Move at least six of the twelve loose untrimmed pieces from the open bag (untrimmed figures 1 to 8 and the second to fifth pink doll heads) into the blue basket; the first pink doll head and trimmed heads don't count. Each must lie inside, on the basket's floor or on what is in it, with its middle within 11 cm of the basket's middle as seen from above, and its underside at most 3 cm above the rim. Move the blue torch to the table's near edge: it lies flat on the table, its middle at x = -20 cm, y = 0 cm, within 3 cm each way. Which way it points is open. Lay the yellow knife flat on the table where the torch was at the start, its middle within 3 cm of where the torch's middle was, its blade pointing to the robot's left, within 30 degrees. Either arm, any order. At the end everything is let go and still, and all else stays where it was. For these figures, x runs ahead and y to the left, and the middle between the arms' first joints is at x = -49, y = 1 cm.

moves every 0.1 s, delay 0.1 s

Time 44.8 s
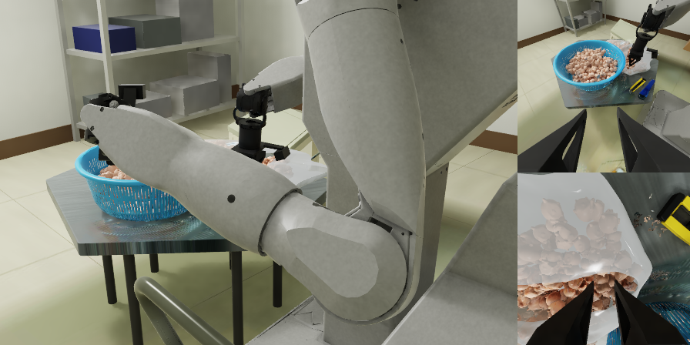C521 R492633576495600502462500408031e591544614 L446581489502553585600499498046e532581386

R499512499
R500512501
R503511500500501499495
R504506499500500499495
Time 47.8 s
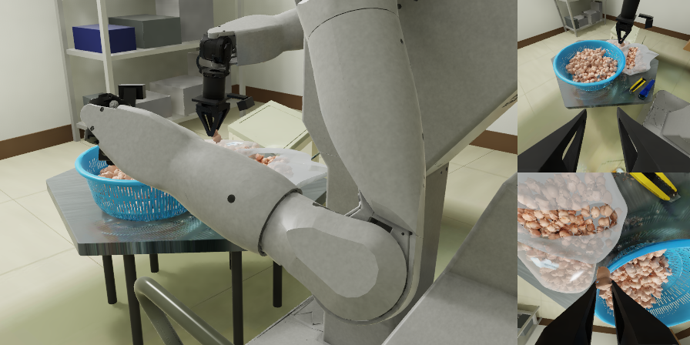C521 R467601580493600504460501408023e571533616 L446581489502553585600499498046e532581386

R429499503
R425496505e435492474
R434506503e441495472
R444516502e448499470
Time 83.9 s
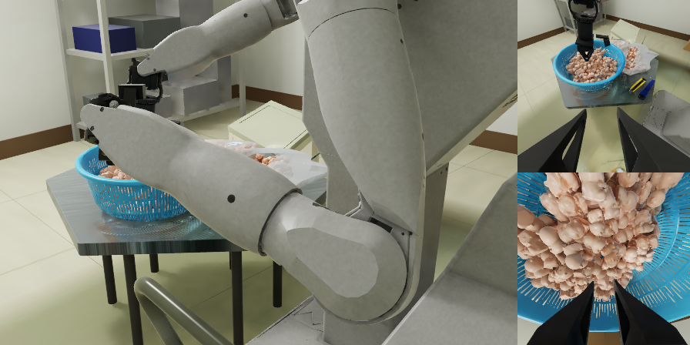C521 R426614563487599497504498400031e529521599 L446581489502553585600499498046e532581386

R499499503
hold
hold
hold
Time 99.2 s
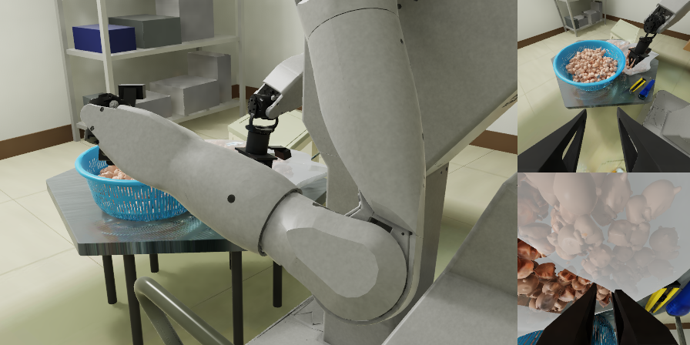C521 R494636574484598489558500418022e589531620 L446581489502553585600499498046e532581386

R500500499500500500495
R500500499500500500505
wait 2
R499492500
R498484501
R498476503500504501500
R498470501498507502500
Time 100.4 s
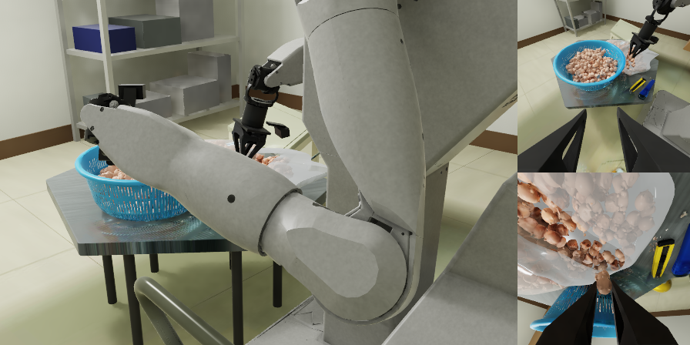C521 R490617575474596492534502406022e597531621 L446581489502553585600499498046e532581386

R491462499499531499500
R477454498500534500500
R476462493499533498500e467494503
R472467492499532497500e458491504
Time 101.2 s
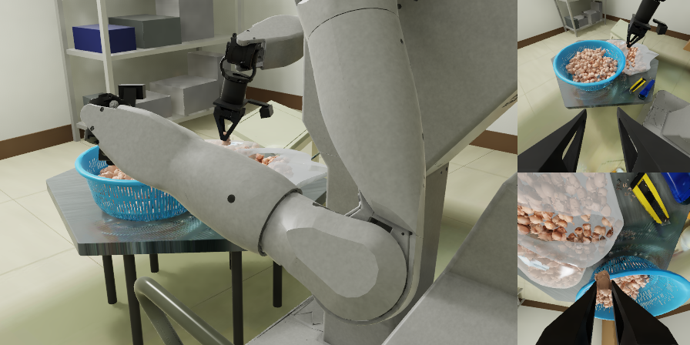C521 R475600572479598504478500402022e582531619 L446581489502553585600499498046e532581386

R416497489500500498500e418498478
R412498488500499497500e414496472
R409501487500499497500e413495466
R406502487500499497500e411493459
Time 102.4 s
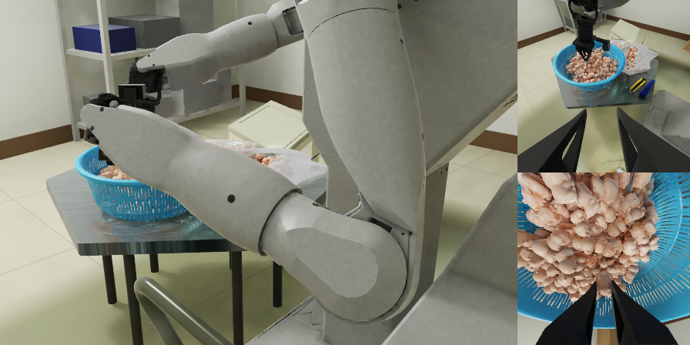C521 R425614563484599504479500402024e533535597 L446581489502553585600499498046e532581386

R499499503500500500509
R498498502
R498498503
R499497503
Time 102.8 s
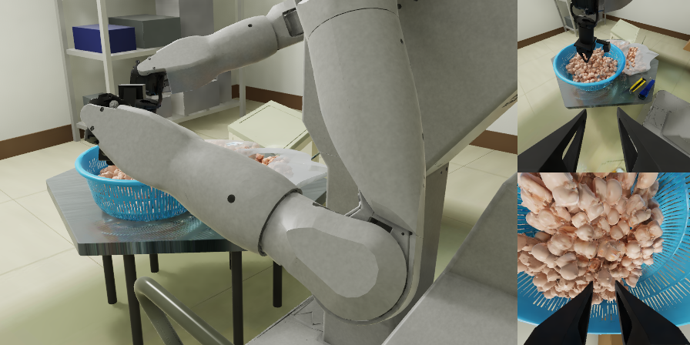C521 R426615564484599504478500402034e534535596 L446581489502553585600499498046e532581386

R499498502
hold
hold
hold
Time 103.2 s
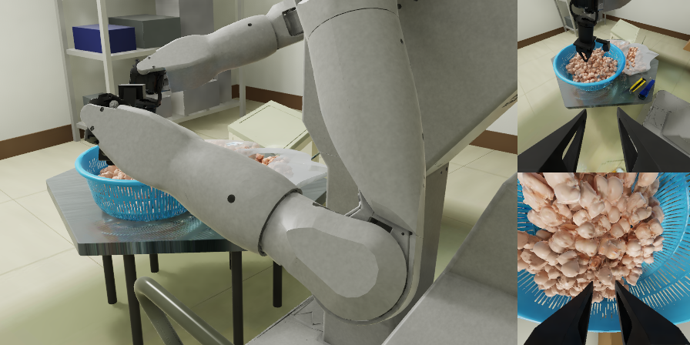C521 R425615564484599504478500402034e534534597 L446581489502553585600499498046e532581386

hold
R500493501
R500486500
R500470501
R499458501
R499463502
R498474503
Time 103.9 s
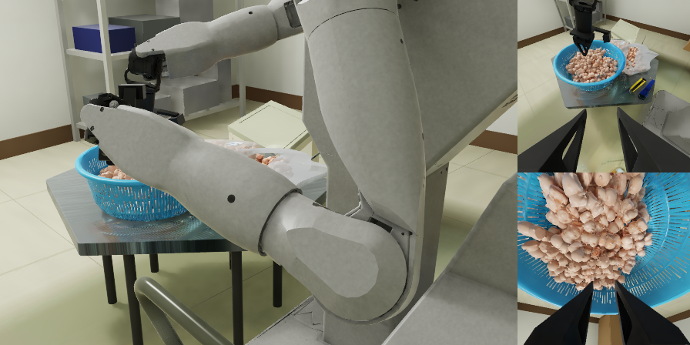C521 R425604564484599504478500402034e534530599 L446581489502553585600499498046e532581386

R501489502
R503499500e500494503
R504504499e500496502
R501501500
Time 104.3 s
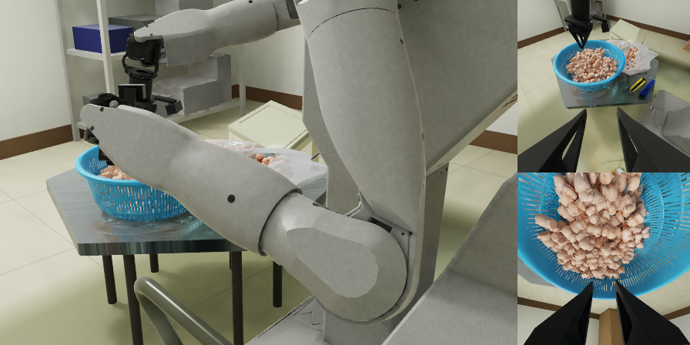C521 R425599565484599505479501402034e533526601 L446581489502553585600499498046e532581386

hold
hold
hold
hold
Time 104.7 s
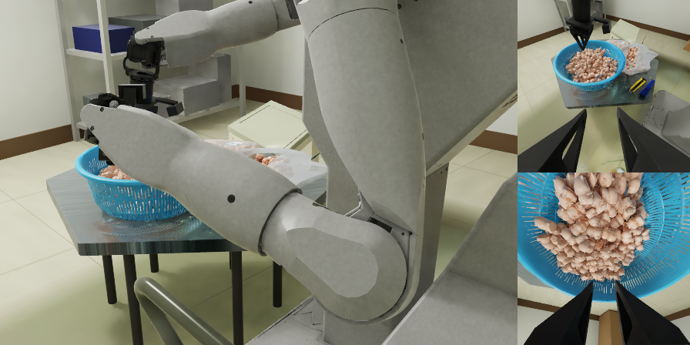C521 R425599565484599504478501402034e533526601 L446581489502553585600499498046e532581386

hold
hold
hold
hold
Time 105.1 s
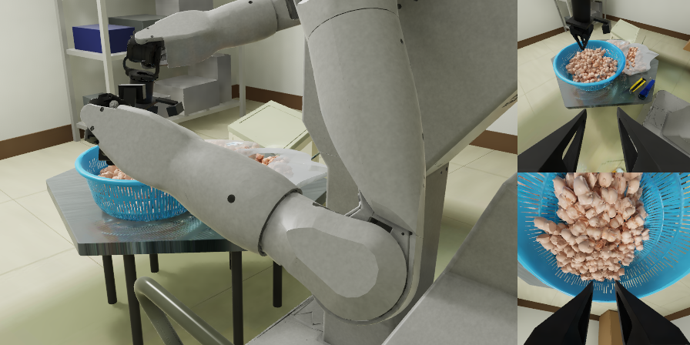C521 R425599565484599504478501402034e533526601 L446581489502553585600499498046e532581386

hold
hold
hold
hold
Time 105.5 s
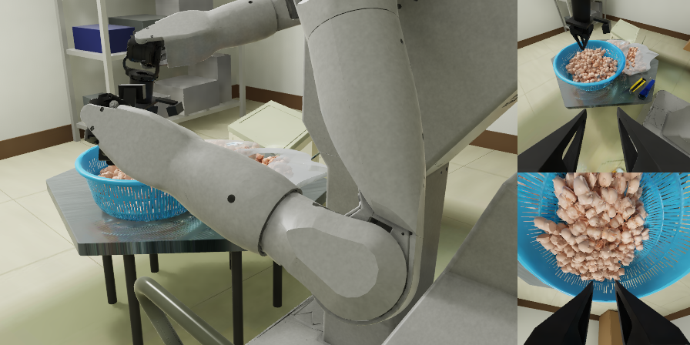C521 R425599565484599504478501402034e533526601 L446581489502553585600499498046e532581386

hold
hold
hold
hold
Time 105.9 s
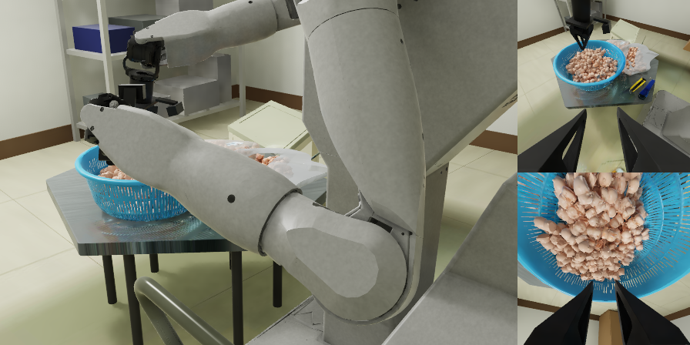C521 R425599565484599504478501402034e533526601 L446581489502553585600499498046e532581386

done
